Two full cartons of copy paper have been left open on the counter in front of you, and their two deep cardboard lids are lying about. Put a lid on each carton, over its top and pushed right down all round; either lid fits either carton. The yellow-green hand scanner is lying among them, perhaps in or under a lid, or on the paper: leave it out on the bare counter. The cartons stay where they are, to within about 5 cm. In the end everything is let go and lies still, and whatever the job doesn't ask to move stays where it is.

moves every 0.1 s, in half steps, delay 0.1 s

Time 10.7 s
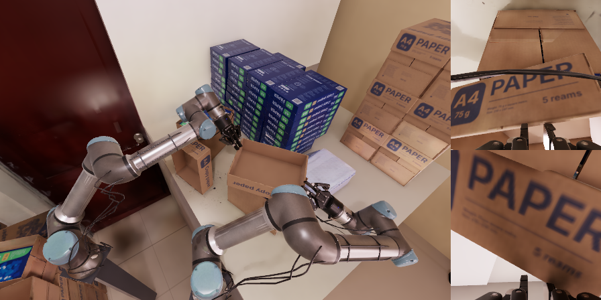C548 R581687372422454543440534427020 L517688425553572455564500577020

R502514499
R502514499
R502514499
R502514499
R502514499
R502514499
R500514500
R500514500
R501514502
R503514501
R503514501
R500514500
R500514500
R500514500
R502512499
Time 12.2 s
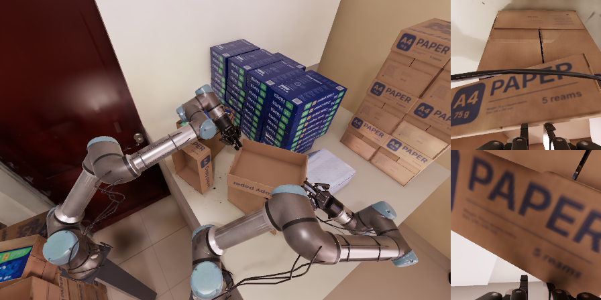C548 R581687372422454543440534427020 L517688425553572455564500577020

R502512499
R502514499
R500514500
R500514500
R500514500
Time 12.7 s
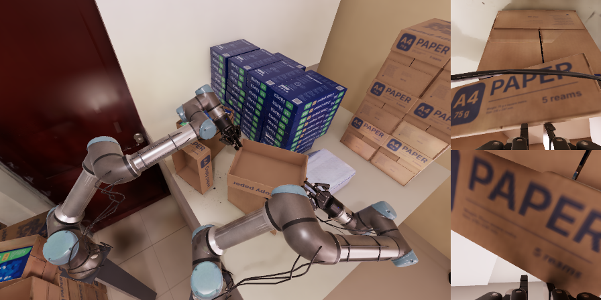C548 R581687372422454543440534427020 L517688425553572455564500577020

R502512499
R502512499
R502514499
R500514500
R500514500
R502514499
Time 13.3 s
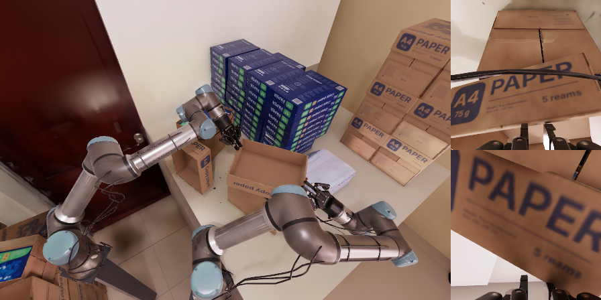C548 R581687372422454543440534427020 L517688425553572455564500577020

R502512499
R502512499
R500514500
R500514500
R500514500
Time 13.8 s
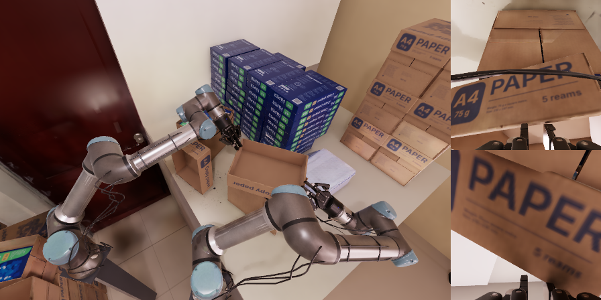C548 R581687372422454543440534427020 L517688425553572455564500577020

R502512499
R503512501
R503514501
R500514500
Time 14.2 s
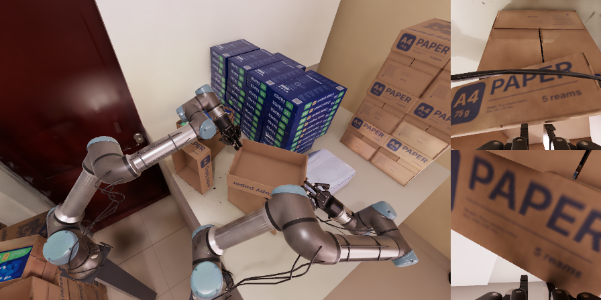C548 R581687372422455543440534427020 L517688425553572455564500577020

R500514500
R500496500 L500490500
R500478500 L500480500
R522462494 L480464505
R541448486 L459452514
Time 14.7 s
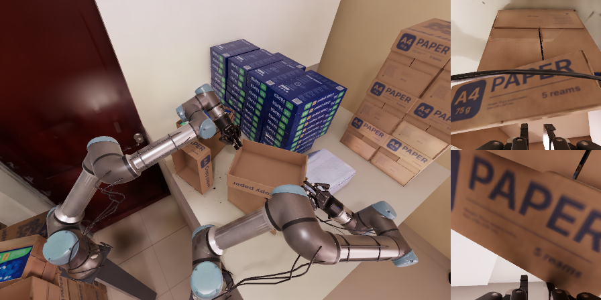C548 R581686372422455543440534428020 L516686425553572455564500577020

R546456479520504483500 L453464515515518491500
R543474474541508468500 L452472511530536479500
R529494475560512453500 L463490504545554470500
R517510478573512443500 L473508498553564465500
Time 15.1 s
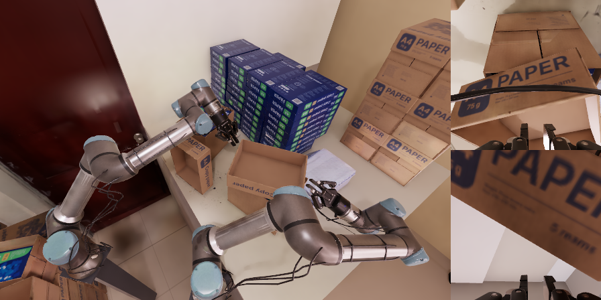C548 R586681370419457540442546433020 L511681426553572456571492570020

R507520481581512438500 L482516494558572461500
R502526485585512436500 L486518492559574459500
R502528487589510435500 L489518490559576459500
R503528489589510435500 L489518490559578459500
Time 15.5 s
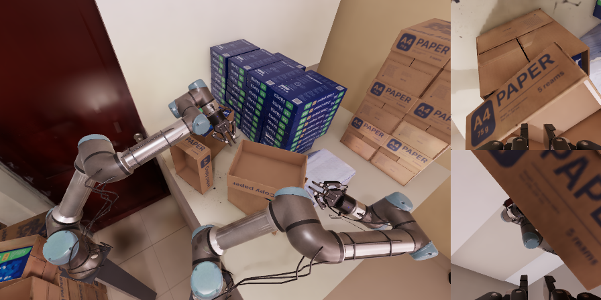C548 R587683368411467532455578457020 L509683426552574458584465542020

R506528491589508435500 L488518491560578460500
R507528493589508435500 L486518492560578460500
R512528497589506435500 L486516492560578460500
R513528499589506435500 L486516492560578460500
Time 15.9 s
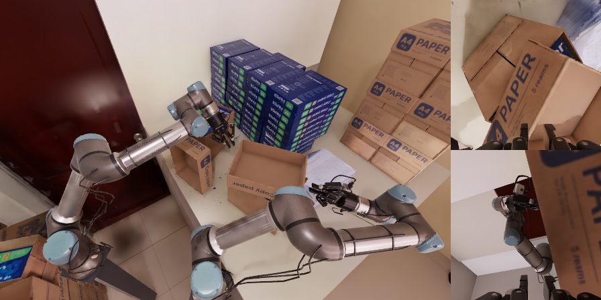C548 R587686367405482526479597491020 L507685425551576460583445503020

R518528503590504437500 L487514494560578460500
R522530505590502437500 L487514494560578460500
R525528510592500436500 L487516494560578460500
R527530516592498436500 L487516494560578460500
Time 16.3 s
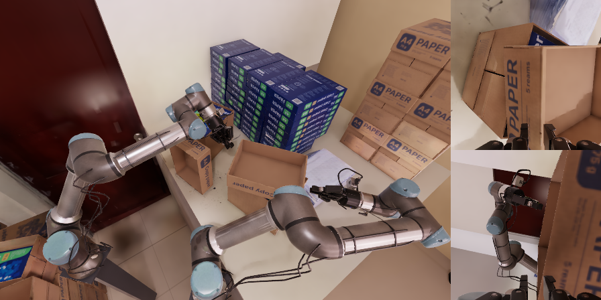C548 R589690368403497524504596528020 L505687425552577462568436463020

R530530522592494436500 L487518494558580461500
R531530528593494438500 L486518492560580463500
R533530534593492438500 L486518492561580462500
R533530538593490438500 L486520492561580462500
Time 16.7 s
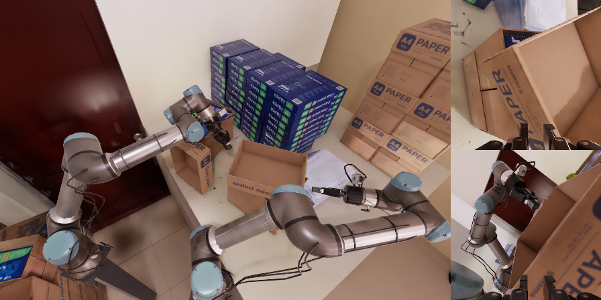C548 R592694371404513525526574562020 L504689424552578464540441430020

R535530544592488440500 L486520492561580462500
R535530549592488440500 L484522493561580462500
R535528553592486440500 L484522493561580462500
R536526558592484440500 L484524493561580462500
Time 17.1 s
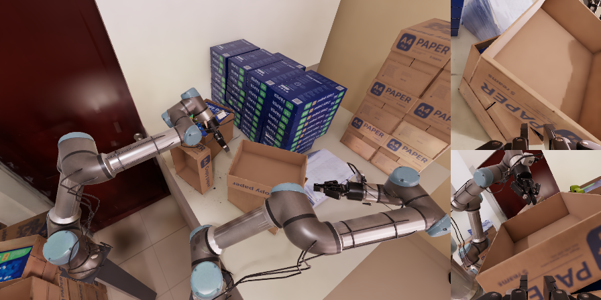C548 R596698376408527529537537585020 L502691423553578467504458409020

R531522554582486447500 L484522493553572467500
R527518547570486454500 L487518494546562472500
R518512533548490468500 L490514495532544480500
R513506520530494479500 L493508497520528487500
